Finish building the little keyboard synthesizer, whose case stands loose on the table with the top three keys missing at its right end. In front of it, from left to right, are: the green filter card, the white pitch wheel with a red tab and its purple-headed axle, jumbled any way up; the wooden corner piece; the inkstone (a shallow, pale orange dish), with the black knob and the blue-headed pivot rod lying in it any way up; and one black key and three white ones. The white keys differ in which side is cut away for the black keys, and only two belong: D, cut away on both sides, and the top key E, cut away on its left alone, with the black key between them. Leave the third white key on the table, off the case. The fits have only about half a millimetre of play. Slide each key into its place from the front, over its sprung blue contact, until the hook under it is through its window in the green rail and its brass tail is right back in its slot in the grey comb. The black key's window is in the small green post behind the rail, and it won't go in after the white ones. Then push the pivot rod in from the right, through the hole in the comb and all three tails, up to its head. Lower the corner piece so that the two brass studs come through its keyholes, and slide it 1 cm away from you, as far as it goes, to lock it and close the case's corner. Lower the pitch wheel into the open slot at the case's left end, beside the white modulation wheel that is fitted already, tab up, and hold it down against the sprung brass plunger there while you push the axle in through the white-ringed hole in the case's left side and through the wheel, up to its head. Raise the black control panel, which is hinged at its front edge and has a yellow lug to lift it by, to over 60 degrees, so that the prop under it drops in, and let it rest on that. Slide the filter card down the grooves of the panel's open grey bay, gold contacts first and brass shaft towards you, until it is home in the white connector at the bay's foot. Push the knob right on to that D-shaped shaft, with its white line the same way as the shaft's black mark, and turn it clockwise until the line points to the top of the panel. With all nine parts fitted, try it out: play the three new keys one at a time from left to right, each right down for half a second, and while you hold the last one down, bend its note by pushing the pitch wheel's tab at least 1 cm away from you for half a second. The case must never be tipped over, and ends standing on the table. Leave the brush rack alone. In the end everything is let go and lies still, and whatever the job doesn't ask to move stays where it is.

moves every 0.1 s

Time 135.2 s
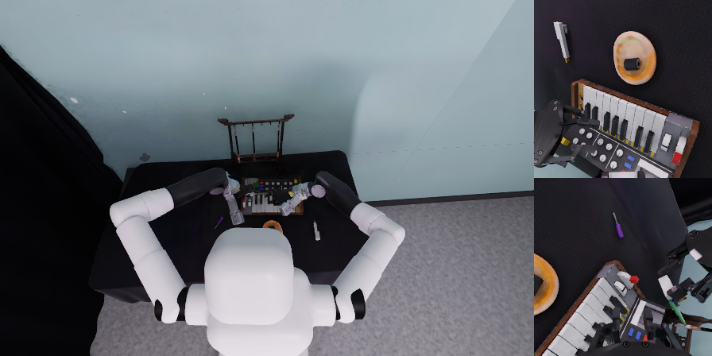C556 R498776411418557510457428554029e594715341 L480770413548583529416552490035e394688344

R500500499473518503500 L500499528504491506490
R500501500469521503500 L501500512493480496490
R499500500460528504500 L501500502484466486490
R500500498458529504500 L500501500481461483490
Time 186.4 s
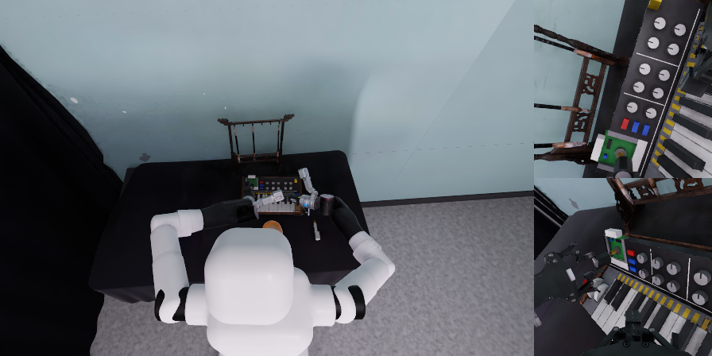C556 R509791425422543546562558552000e592744325 L476789433501555583529579447023e410722350

L499501505501502504490e506489506
L500502504e506491505
L499500505
L499501502
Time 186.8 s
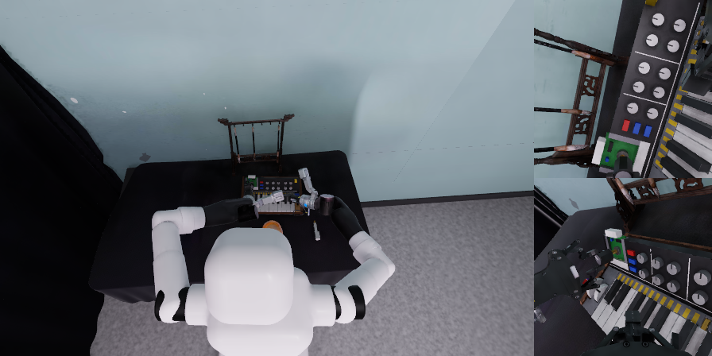C556 R509791425422543546562558552000e592744325 L475790435501555584525581447023e412719352

L500501501
L502501500
L501501501
L499502501
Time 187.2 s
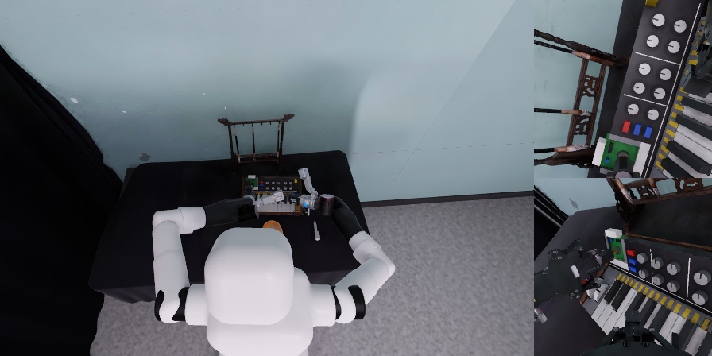C556 R509791425422543546562558552000e592744325 L476789436501554584525581447023e412719352

L499502500e502493503
L501502500e504493503
L500502500
L499502500
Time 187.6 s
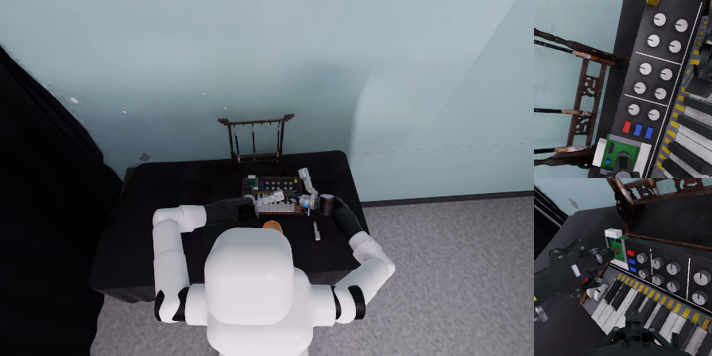C556 R509791425422543546562558552000e592744325 L476790436501554584525581447023e413717352

L499502500
L500502501
L500502501
hold
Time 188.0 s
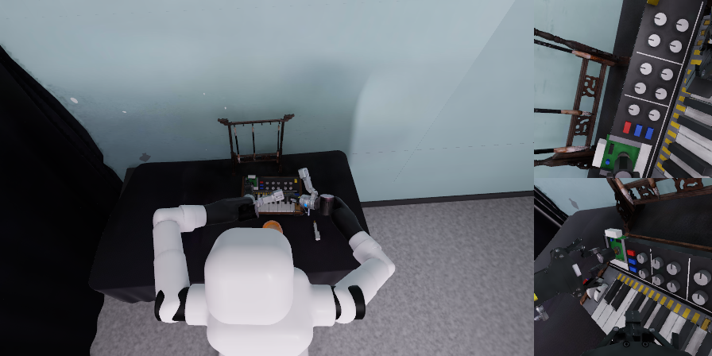C556 R509791425422543546562558552000e592744325 L476790436501554584526581447023e413717353

hold
hold
R509502498499505494500 L500502501
R517503495498509488500 L500503502
R519502491497510487500 L500504502
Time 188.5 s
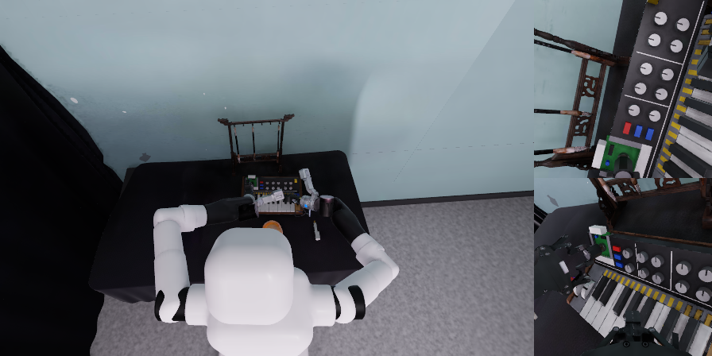C556 R513792425430550551571553546000e595743322 L476790437501554584526581447023e413717353

R519501490497510487500 L500504503
R518502490497510487500 L500504503
R518502491497510486500 L500504503
R518502491496509486500 L500502501499504506490
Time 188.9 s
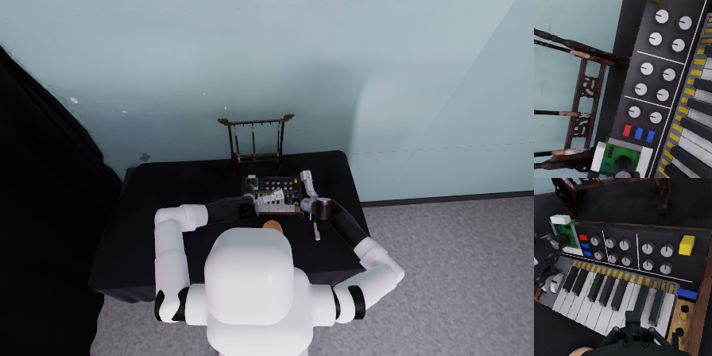C556 R523794421454568558589536528000e598742318 L476791438501555584523581447023e415716353

R517501491497509487500 L500501500499508513490
R518501492497510487500 L500501500500510515490
R517502491497510487500 L500501500500511515490
R514501492497509488500 L499501500499510514490
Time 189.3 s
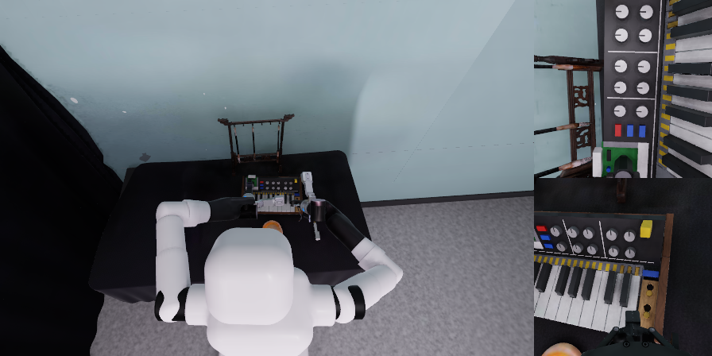C556 R532795417479578559598518512000e597743318 L476791439502554584499584446023e418710355

R511501493497507490500 L499501499499508512490
R508500496498505492500 L500502499500506509490
R506502497499504494500 L500502499500505507490
R503504497499503496500 L500502499500505506490e507490502
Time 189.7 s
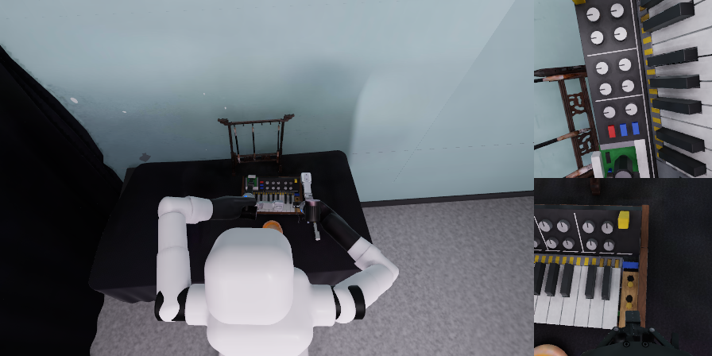C556 R537796416493581558600507503000e595745320 L476791439502554584483583447023e421705357

R503504497499503496500 L500502499499504506490
R503505497499503496500 L500502499499504506490
R503505497499503496500 L500502499499504505490
R503504498499502497500 L500502499500503504490
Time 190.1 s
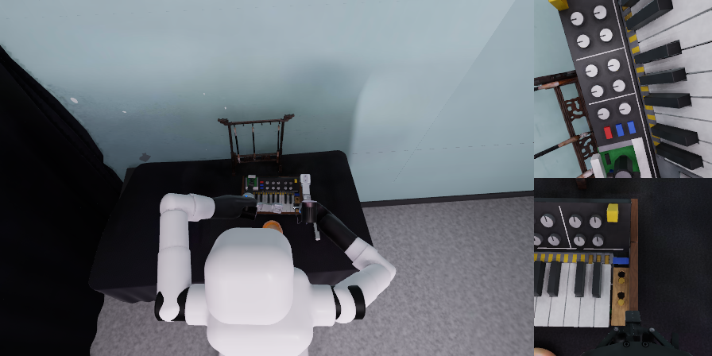C556 R539797415500582558600501499000e594746320 L476791439503554584474581448023e423702357

R500502499 L500502499500505508490
L500502499499509513490e505493501
L500501499499511515490e505493501
L500502499499510514490
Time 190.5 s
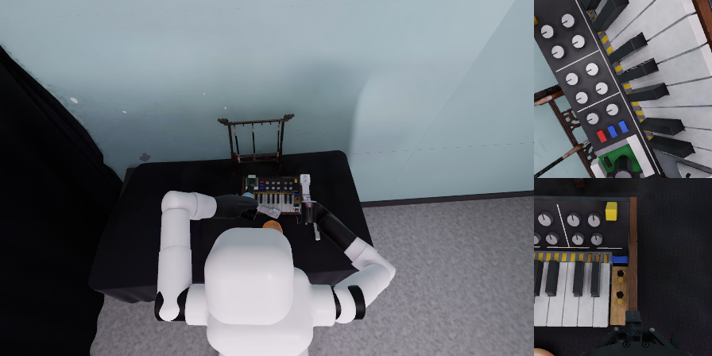C556 R539797414501582557600500498000e593746320 L476790439503555584454575453023e426699358

L500502499500510514490
L500502499500510514490
L500502499499510515490e505494500
L500502499499511515490e503496500
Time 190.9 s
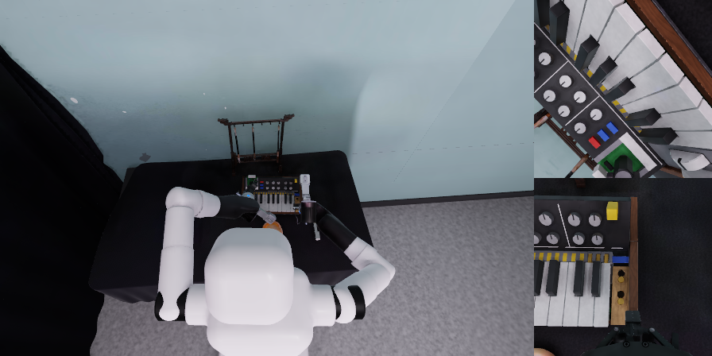C556 R539798414501582557600500498000e593746321 L476790439504555584432563462023e430695358

L500502499499505507490
L500502499
L500502499
L499502498
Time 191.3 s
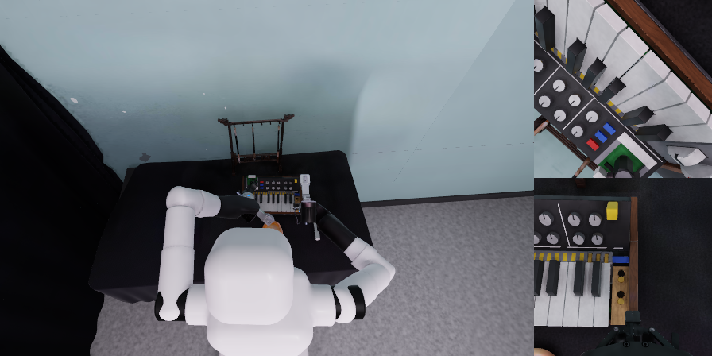C556 R539798414501582557600500498000e593746321 L476790439504555583428560464023e431694358

L499502498
L500502499
L500502499
L500502499
L500502499
L500502499
L500502499
L500502499
L500502499
L500502499500500500514
L500502499500500500513
L500502499500500500511
hold
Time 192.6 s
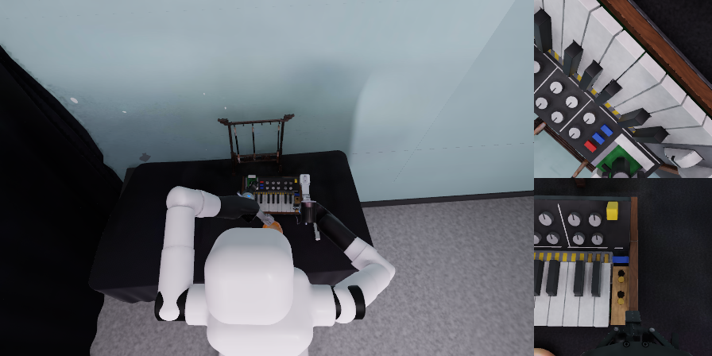C556 R539798414501582557600500498000e593746321 L476791439504556583428560464035e431694358

hold
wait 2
L500492489
L499485477
L493492472503498497465
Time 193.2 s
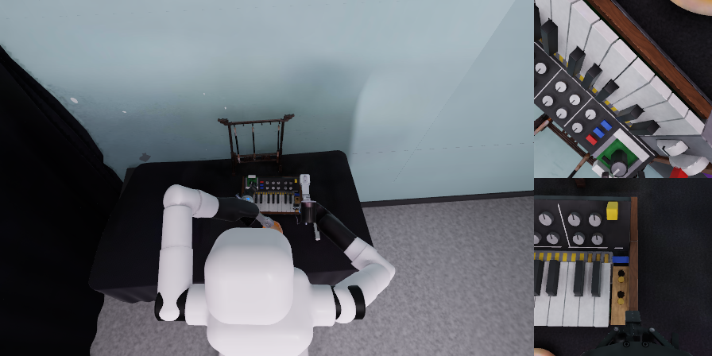C556 R539798414501582557600500498000e593746321 L475788433504554584429561465029e428693357

L487503471507496494465e465526496
L488512475504497495477e469530496
L494511486499488479500
L500501497499479462500
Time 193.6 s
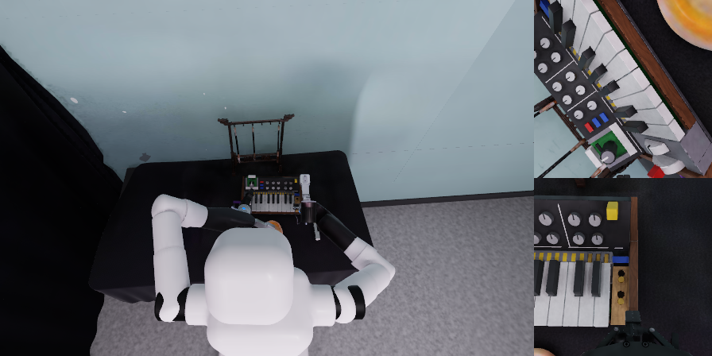C556 R539798414501582557600500498000e593746321 L473789426505548588449577461000e414706354

L496502499498474456500
L495505498497474456500
Re504494503 L495506498497474455500
Re504494503 L495506498497474455500
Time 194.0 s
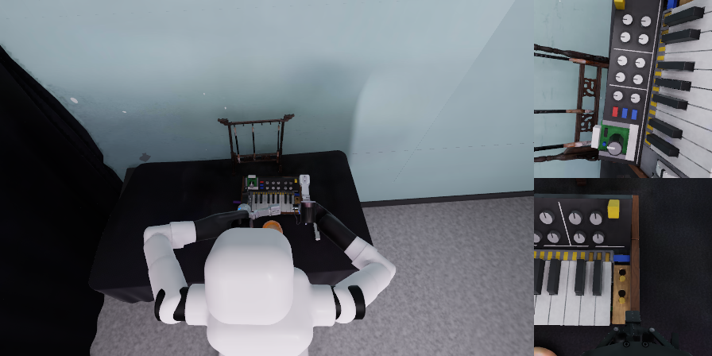C556 R538798414501582557600500498000e593746321 L473788426505548588521585452000e402732341

R487501501 L495506497497475456500
R470504500 L496505498498476457500
R474504499 L498504498499485475500
R475503500 L499504498498485475500
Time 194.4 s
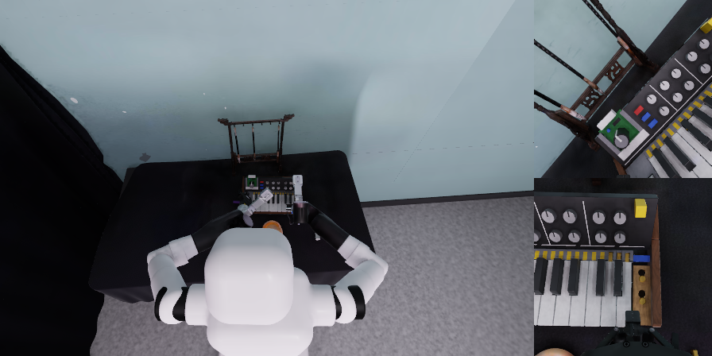C556 R530799415501582557600500498000e588748324 L472789426504548587572559464000e403749329

R473504501 L500501499499481466500
R474504499500500501500 L498502499499486474500
R489502500 L499503499498484472500
L499500500499478461500
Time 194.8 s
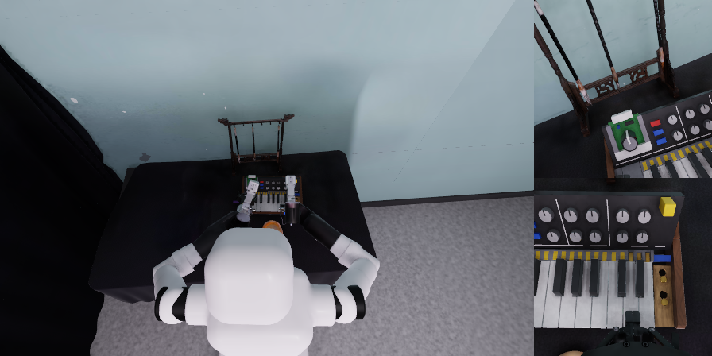C556 R523800415501582557600501498000e583750327 L472789426504548587597518485000e407757321

Re504493505 L495505492502485473500
Re504492506 L490510486503494491500
L491509486503497497500
L493506489503498498500
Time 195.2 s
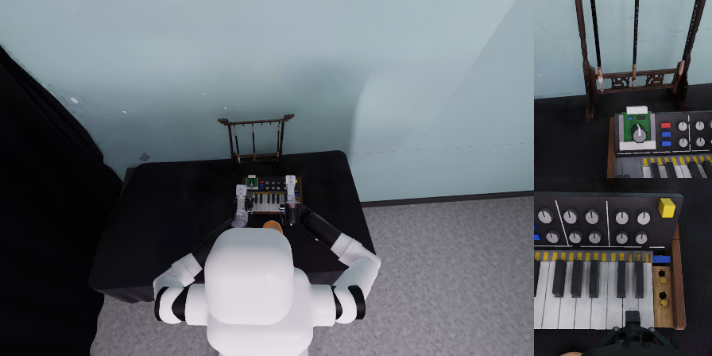C556 R523800415501582557600500498000e584749328 L469792422503544590600501496000e407761313

L497504493
L498505496
L499505498501500499500
L499507498e501503493
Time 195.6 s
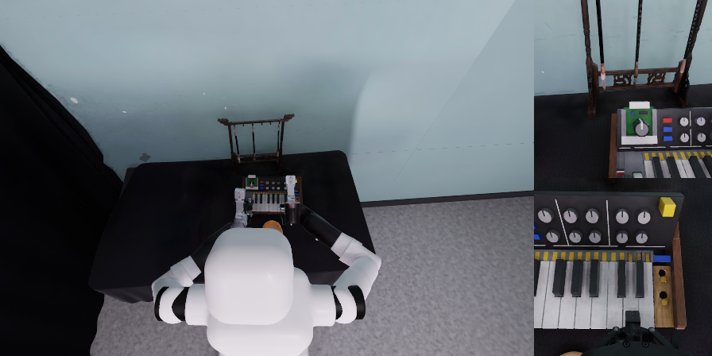C556 R523800415501582557600500498000e584748328 L468794420503543590600500496000e406761311

Re504493504 L498509498
Re504493505 L498508498
R501498501 L498506499501499499500
L499503499
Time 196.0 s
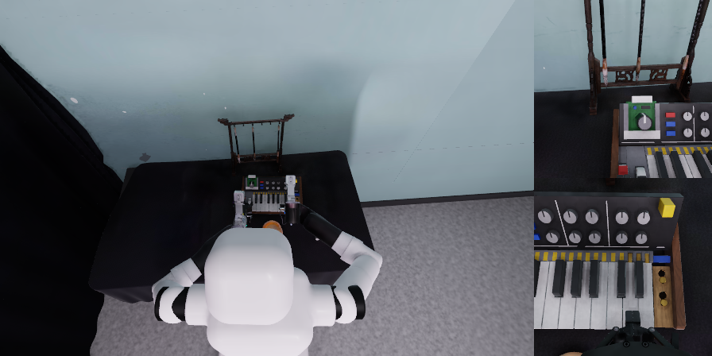C556 R523800415501582557600500498000e585747329 L468796420503542591600499497000e407762309

L501502499
hold
hold
hold
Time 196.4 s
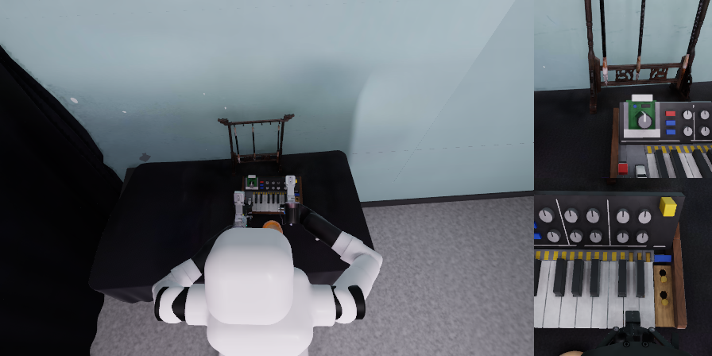C556 R523800415501582557600500498000e585747329 L468797420503542590600499497000e407762309

hold
hold
R501508500
R500517500
R501520498
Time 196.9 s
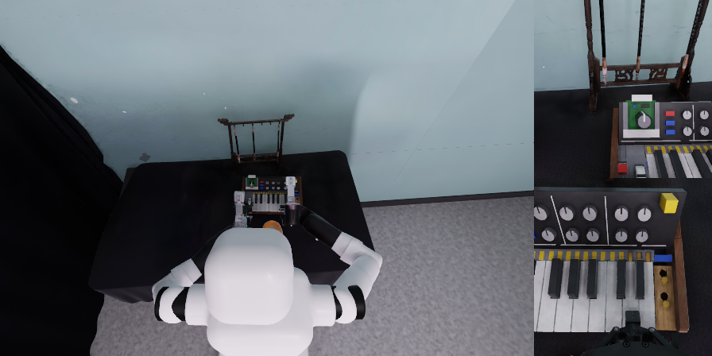C556 R523803415501582558600500498000e585747329 L468797420503542591600499497000e407762309

R499518497
R499511499
R499505499
R500504498
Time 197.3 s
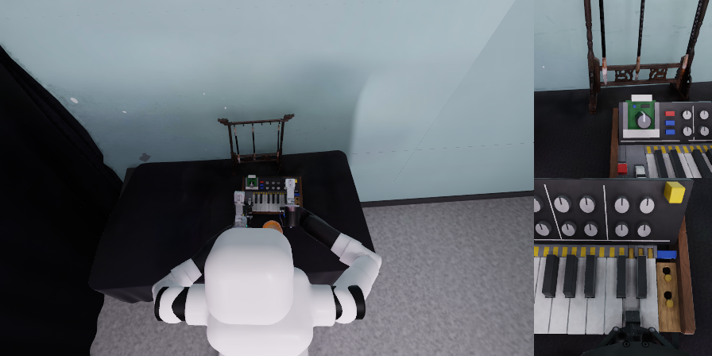C556 R523806415501581558600500498000e585747328 L468797420503542591600499497000e407762309

R500504498
R500503498
R500503498
R500503498
R500503498
R500490499
R500477499
R504476514
R507483527
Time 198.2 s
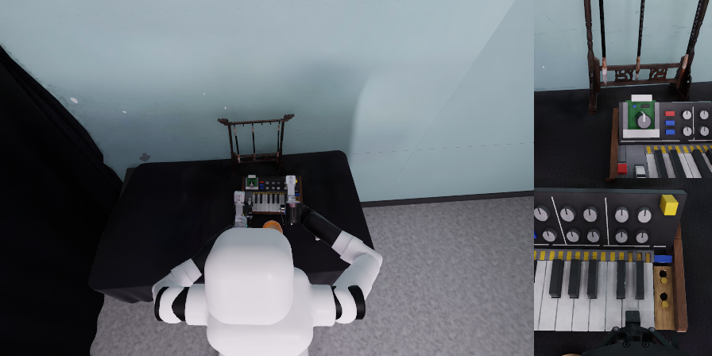C556 R524801417501583556600500498000e585746330 L468797420503542591600499497000e407762309

R509493528
R506498526
R504505516
R501509506e499497504
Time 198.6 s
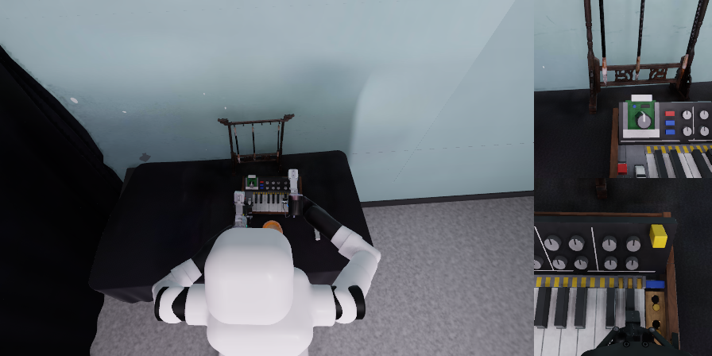C556 R527802424501582557600500498000e583745332 L468797420503542591600499497000e407762309

R499506501e500497502
R501503499
R501503498
R501503498
R501503498
R501503498
R501503498
R501503498
R502494494
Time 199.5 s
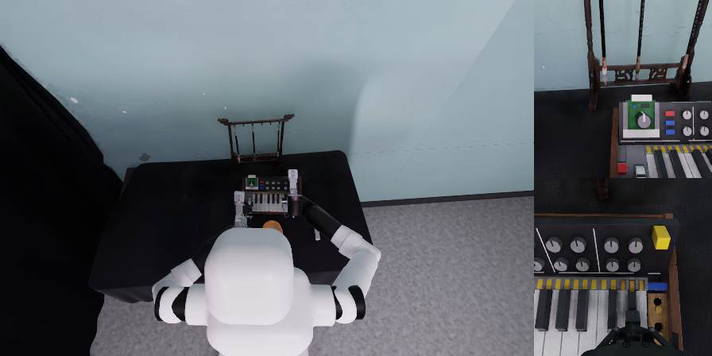C556 R526802424501582557600501498000e584744333 L468797420503542591600499497000e407762309

R503485489
R504488483
R505495481
R505502480
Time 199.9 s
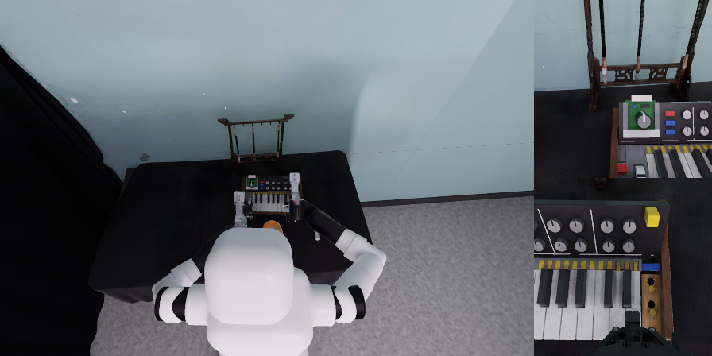C556 R528800417501582557600501498000e588744329 L468797420503542591600499497000e407762309

R504501486
R502504494
R501507499
R500508501
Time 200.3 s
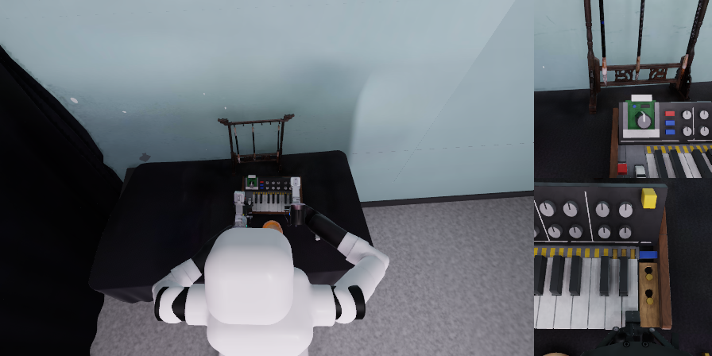C556 R529803414501582557600500498000e590744327 L468797420503542591600499497000e407762309

R499505501e500497503
R499504501e501496503
R500503503
R501504503
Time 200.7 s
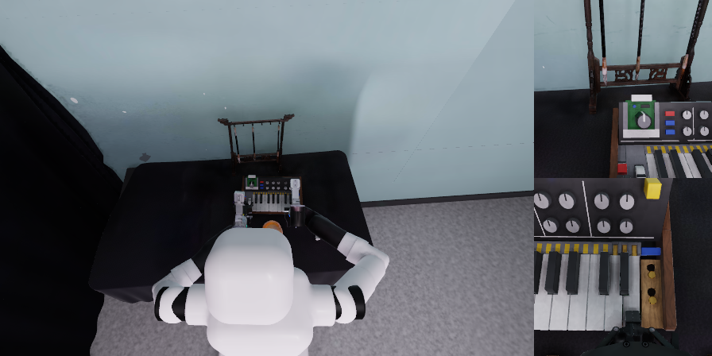C556 R529806414501582557600501498000e590744328 L468797420503542591600499497000e407762309

R500504502
R500503500
R500503499
R500503498
R501503498
R501503498
R501503498
R501503498
R501503498
R501503498
R501503498
R501503498
R501503498
R501503498
R501503498 L500500506
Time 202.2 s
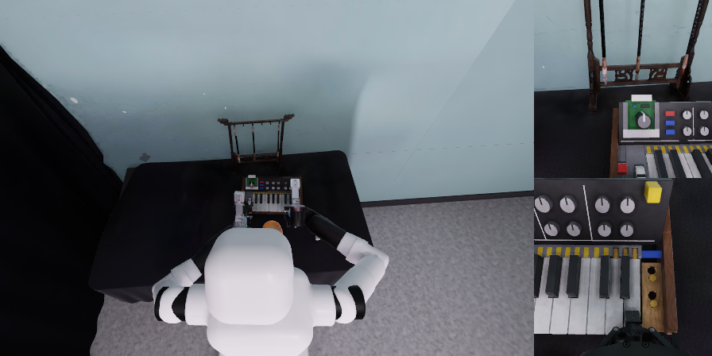C556 R528806415501582558600501498000e589744328 L468797420503542591600499497000e407762309

R501503498 L499500511
R501503498 L499499510
R501503498 L499499508
R501503498 L499500508
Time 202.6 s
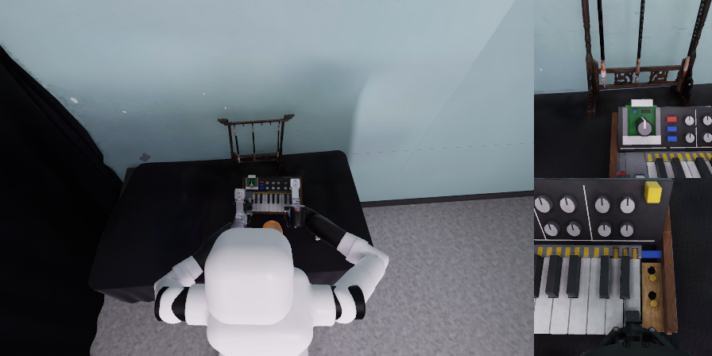C556 R528806415501582558600501498000e589744328 L468797423503542591600499497000e408762311

R501503498 L499500507
R501503498 L499500507
R501503498 L499500507
R501503498 L499500507
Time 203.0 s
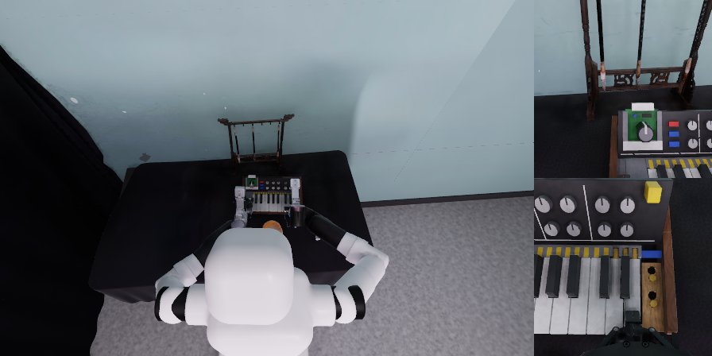C556 R528806415501582558600501498000e589744328 L468797426503542591600499497000e409762313

R501503498 L499500504
R501503498 L499500502
R501503498
R501503498
R501503498
R501503498
R501503498
R501503498
R501503498
R501503498
R501503498
R501503498
R501503498
R501503498
R501503498
R501503498
R501503498
R501503498 L499500493
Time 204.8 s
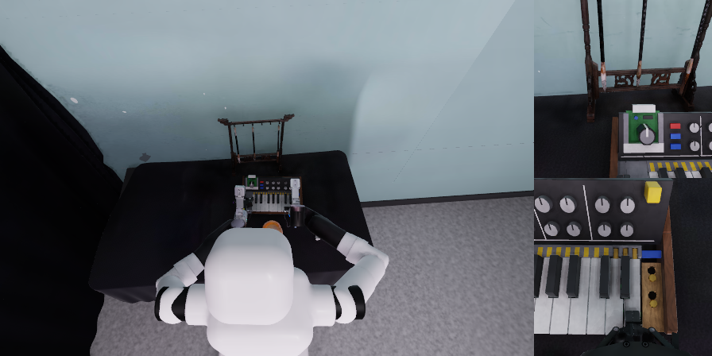C556 R528806415501582558600501498000e589744328 L468797427503542591600499497000e409762313

R501503498 L499500487
R501503498 L500497478
R501503498 L500494474
R501495498 L502490469
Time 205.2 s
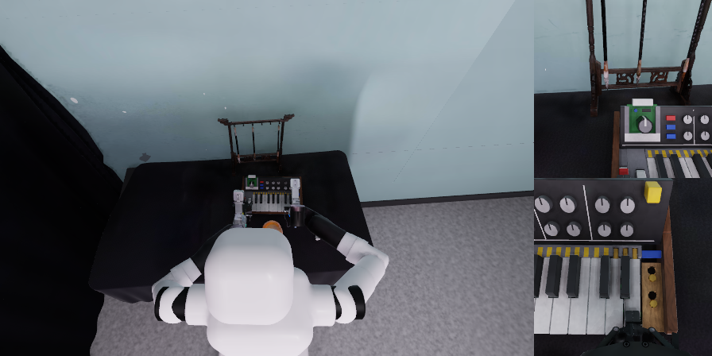C556 R528806415501582558600501498000e590744328 L467794419502542591600499498000e406762308

R501487498 L501486466
R500483500 L502487471
R503477497 L502495485
R506476492 L502500495
